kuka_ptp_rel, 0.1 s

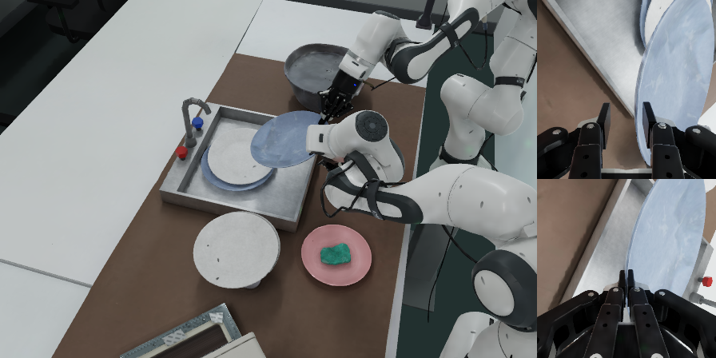R joints 55 -39 -38 -154 -8 153 -100, 441 -211 227, 34 47 -82, 73 42 54, 4. L joints -13 -11 -39 -130 -15 156 -97, 424 -59 238, 36 -42 -83, 75 -40 53, 32. Camera 301 799 1192, 19 -60 -77, -96 -29 0

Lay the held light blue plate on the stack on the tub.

R: PTP_REL {A1 0.00, A2 -0.05, A3 0.00, A4 0.00, A5 0.00, A6 0.00, A7 0.00}
R: GRIP(0.0)
L: PTP_REL {A1 -0.02, A2 0.01, A3 0.08, A4 0.03, A5 0.43, A6 -0.07, A7 -0.24}
L: GRIP(31.8)
